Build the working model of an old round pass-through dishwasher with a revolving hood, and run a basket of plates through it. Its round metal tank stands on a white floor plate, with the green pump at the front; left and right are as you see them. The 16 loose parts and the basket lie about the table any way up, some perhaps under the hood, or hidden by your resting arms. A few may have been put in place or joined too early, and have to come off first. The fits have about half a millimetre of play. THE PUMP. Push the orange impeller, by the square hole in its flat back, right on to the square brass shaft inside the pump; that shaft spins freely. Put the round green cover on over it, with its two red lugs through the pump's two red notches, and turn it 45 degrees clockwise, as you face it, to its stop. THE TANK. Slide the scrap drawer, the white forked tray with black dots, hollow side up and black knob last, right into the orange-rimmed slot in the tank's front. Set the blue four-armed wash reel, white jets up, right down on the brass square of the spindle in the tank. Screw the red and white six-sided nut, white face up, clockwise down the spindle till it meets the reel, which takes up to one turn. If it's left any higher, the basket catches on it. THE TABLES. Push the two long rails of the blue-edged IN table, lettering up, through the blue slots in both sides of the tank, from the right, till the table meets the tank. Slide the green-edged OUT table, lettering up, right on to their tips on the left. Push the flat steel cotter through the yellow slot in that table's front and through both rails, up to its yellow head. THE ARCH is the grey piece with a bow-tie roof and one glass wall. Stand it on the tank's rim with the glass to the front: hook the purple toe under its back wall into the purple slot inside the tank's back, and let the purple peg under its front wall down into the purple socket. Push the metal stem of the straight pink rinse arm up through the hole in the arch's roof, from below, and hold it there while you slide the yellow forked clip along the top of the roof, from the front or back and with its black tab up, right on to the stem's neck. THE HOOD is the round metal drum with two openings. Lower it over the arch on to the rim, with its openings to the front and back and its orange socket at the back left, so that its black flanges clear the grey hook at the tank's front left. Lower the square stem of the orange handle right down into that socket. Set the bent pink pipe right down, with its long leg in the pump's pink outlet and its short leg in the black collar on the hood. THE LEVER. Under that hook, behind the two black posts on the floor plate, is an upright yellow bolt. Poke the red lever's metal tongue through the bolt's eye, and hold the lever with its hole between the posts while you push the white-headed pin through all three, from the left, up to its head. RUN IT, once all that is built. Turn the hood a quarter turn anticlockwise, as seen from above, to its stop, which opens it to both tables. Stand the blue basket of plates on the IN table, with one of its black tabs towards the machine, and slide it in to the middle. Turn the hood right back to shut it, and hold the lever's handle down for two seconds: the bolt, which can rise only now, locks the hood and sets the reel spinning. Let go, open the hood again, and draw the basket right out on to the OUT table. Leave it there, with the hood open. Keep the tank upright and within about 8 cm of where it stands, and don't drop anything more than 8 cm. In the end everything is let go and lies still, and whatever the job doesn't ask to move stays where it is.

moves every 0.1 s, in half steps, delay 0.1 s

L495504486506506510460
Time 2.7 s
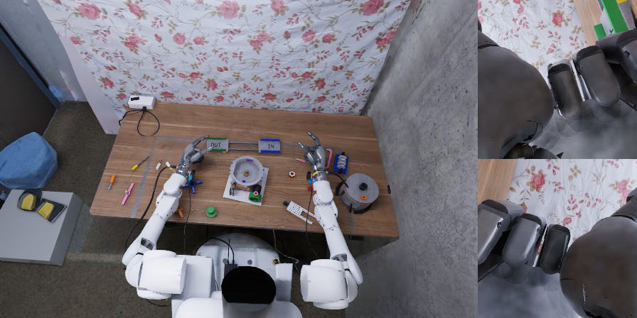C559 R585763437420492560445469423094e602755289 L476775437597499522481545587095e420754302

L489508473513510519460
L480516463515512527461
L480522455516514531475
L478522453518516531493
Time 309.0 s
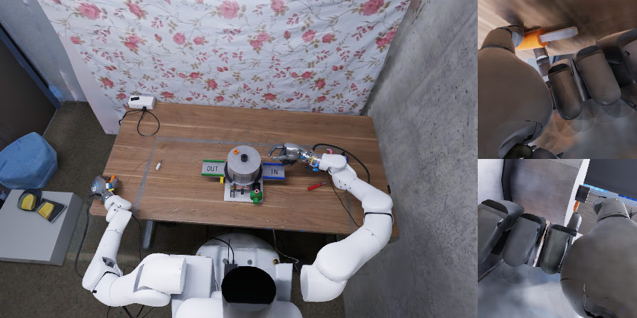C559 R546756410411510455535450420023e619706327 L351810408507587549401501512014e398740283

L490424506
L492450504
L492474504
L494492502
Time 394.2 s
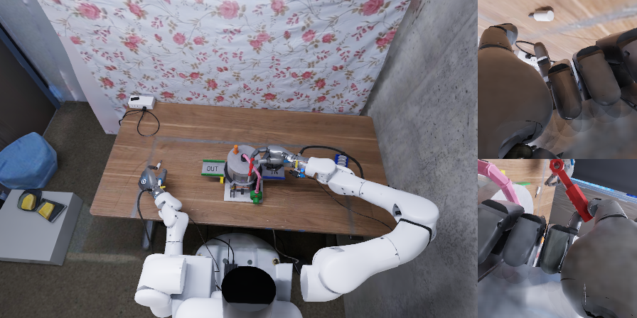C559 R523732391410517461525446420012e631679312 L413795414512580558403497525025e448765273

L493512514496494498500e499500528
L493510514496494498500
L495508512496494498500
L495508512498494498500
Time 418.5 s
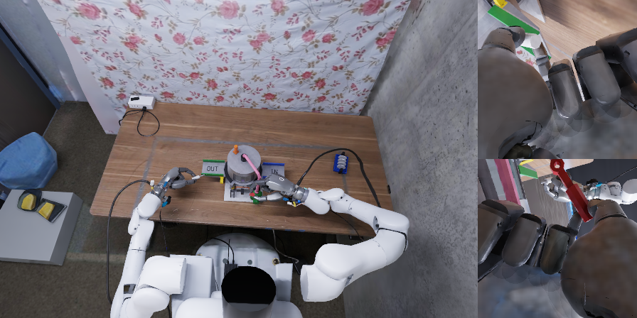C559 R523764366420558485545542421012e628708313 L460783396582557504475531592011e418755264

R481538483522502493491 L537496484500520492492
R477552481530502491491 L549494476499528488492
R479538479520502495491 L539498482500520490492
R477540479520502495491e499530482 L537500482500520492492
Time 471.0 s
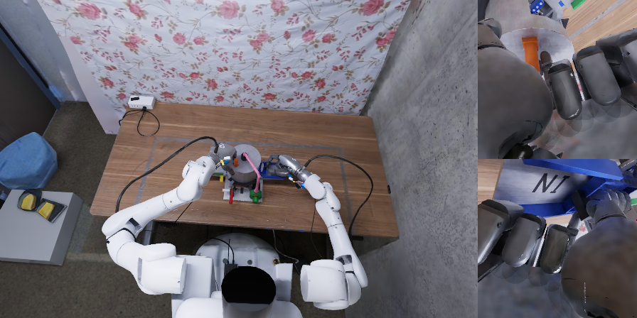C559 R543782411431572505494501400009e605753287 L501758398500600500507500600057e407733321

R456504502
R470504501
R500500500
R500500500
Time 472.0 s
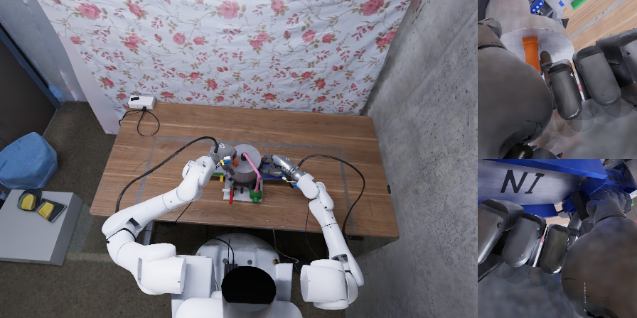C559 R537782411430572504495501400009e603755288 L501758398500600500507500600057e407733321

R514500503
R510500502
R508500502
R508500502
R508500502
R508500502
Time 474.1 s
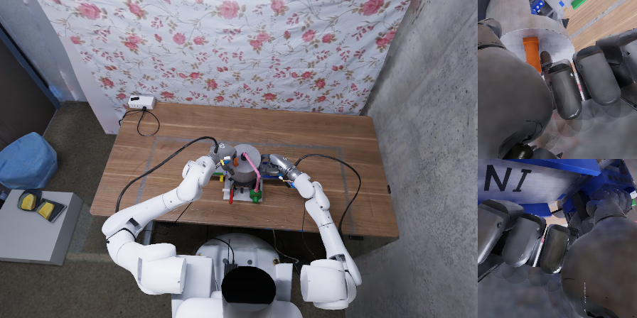C559 R533782412431573505493501400009e601756288 L501758398500600500507500600057e407733321

R482502501
R482500501
R484500501
R488500499
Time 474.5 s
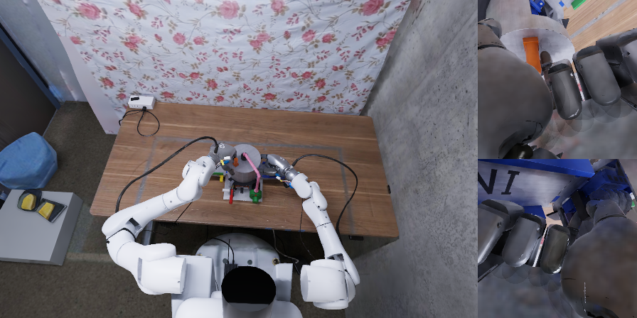C559 R531783413431573505493501400009e600756289 L501758398500600500507500600057e407733321

R490500498
R492500498
R492500498
R492500498
R492500498
R494500498
hold
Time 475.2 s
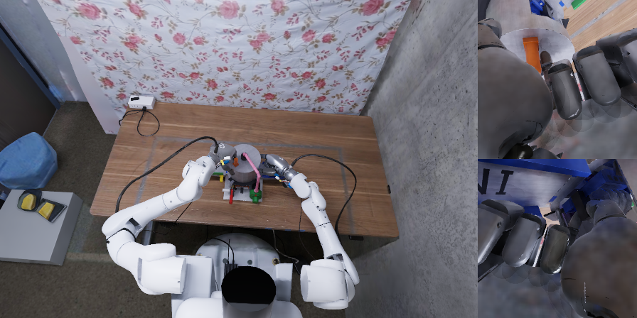C559 R530783413431573505493501400009e599756289 L501758398500600500507500600057e407733321

hold
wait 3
R500500500500500500518
R500500500500500500518
R500500500500500500511
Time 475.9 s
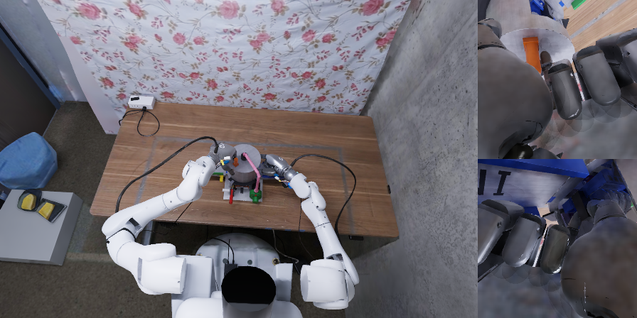C559 R529783412431573505494500400016e599756289 L501758398500600500507500600057e407733321

R502496504
R502496504
R502496504
R502496504
R532494502
R560492499
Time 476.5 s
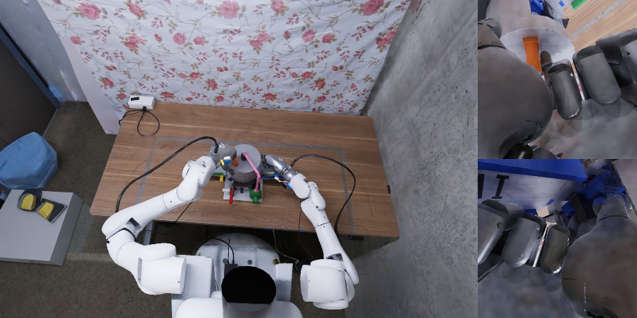C559 R529783412431572504494500400022e600756288 L501758398500600500507500600057e407733321

R578492492504500496500
R575492482506498492500
R547496486504498494500
R522490467509492488500
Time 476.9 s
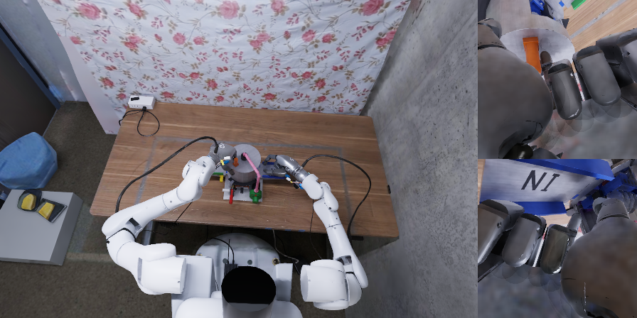C559 R542781410433574506495503400022e606753285 L501758398500600500507500600057e407733321

R509484441517486477500
R505482432523484473500
R497482428523482473500
R495482428521482471500
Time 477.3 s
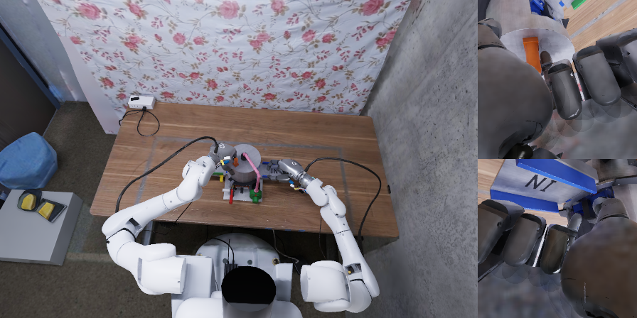C559 R545778400445583510505516401022e612749278 L501758398500600500507500600057e407733321

R495480430521482471500
R491480432521480473500
R491482434521480475500
R489482440521478475500
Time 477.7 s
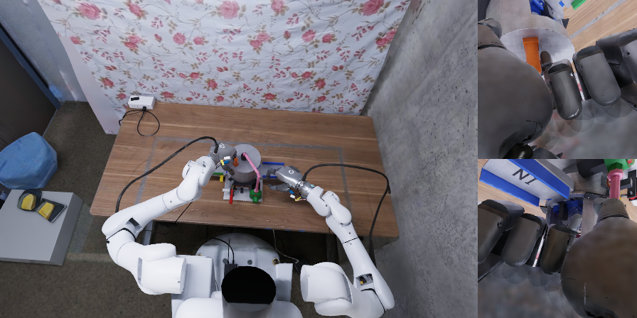C559 R544775387462591518522528407022e618743270 L501758398500600500507500600057e407733321

R487482445521476475500
R484480453519474477500
R482482457519472479500
R482482461519472479500
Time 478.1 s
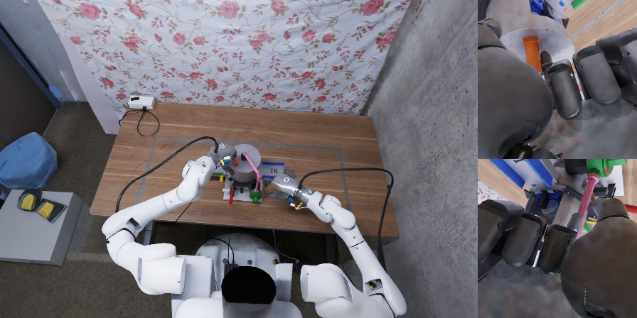C559 R541772377474593526543535417022e623737266 L501758398500600500507500600057e407733321

R482484463517472477500
R478486467517472477500
R477486471519470479500
R473490473517470479500
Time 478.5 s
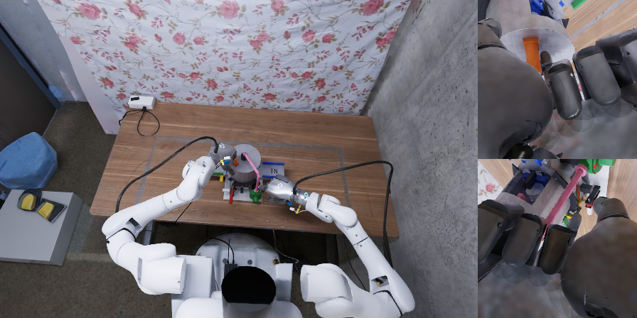C559 R538769370483593534564536432022e627732269 L501758398500600500507500600057e407733321

R469496475515472477500
R463506482515470475500
R457514484515470475500
R450526492515470475500
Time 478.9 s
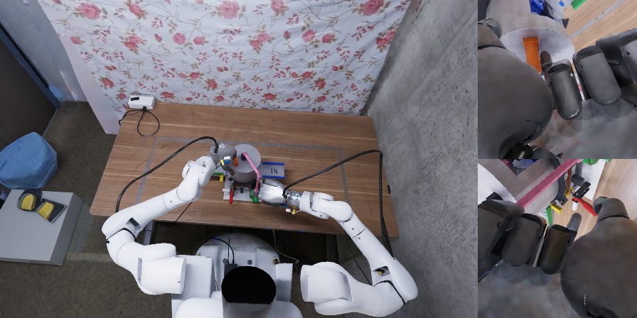C559 R532770366491591541581531451022e628729277 L501758398500600500507500600057e407733321

R442534495513470475500
R436538499511472475500
R438538501511472475500
R460522500507482486500
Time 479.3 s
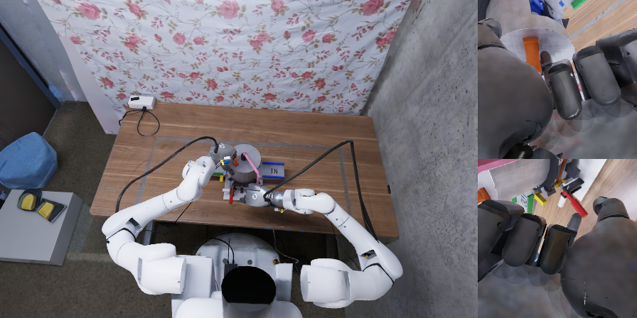C559 R521777366499587549594518470022e624733291 L501758398500600500507500600057e407733321

R468518500505486488500
R470524501505486486500
R466522498505484488500
R474518499503486488500
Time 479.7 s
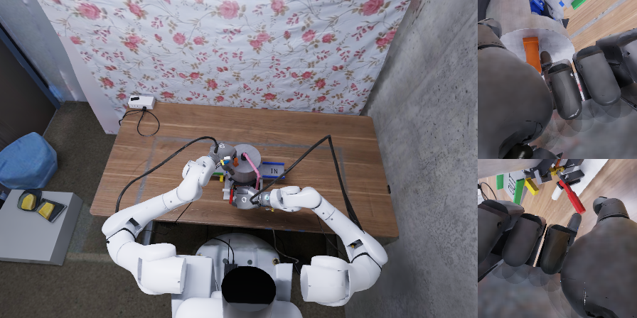C559 R514782367502585553598509481022e617738301 L501758398500600500507500600057e407733321

R480514499504490490500
R484512503504492494500
R488512499502494494500
R488510499502494494500
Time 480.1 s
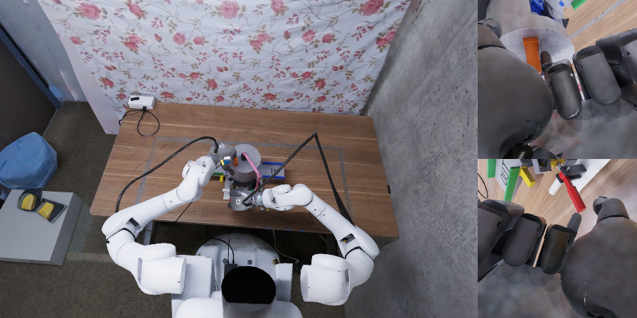C559 R510785367504583555599504488022e613740307 L501758398500600500507500600057e407733321

R488508499502494494500
R490510500502494494500
R492508500502494496500
R496504500
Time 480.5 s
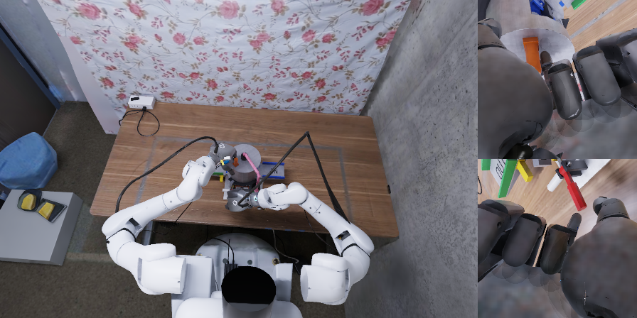C559 R508787367505582557600500491022e610741310 L501758398500600500507500600057e407733321

hold
hold
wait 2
L509500520
L518500535
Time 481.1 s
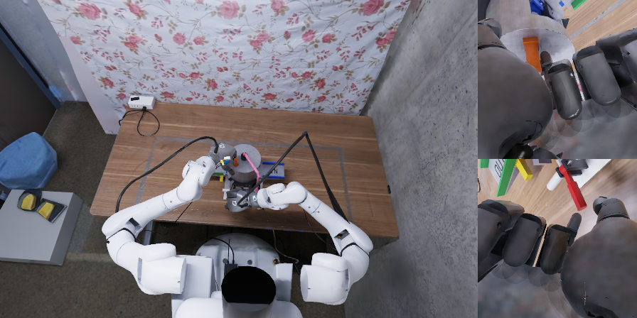C559 R508787367505582557600499492022e610741310 L501758399500600500507500600057e408733321

L515496529
L513496525
L513498525
L513498525500500502500
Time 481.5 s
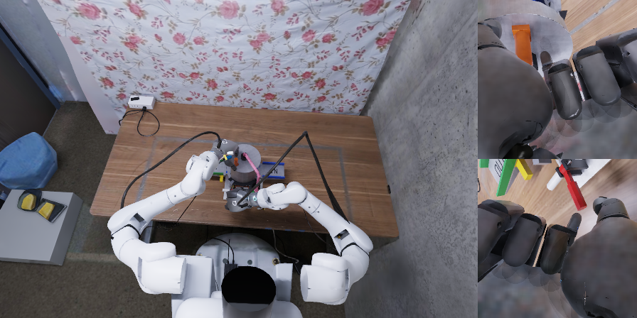C559 R508787367505582557600499493022e610741310 L504758404500600500507500600057e411733325

L511496521
L505496518
L499496514
L497496512
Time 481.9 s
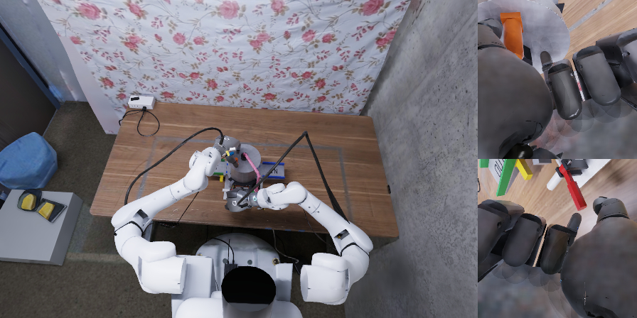C559 R508787367505582557600499493022e610741310 L505758408499600499507501600057e413733328

L495494512
L493496512
L491496512
L492496510
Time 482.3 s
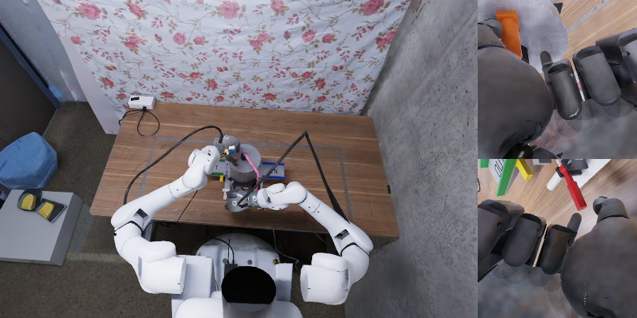C559 R508787367505582557600499493022e610741310 L504758409499600499507501600057e413733328

L494496508
L498496506
L498496506
L498496504
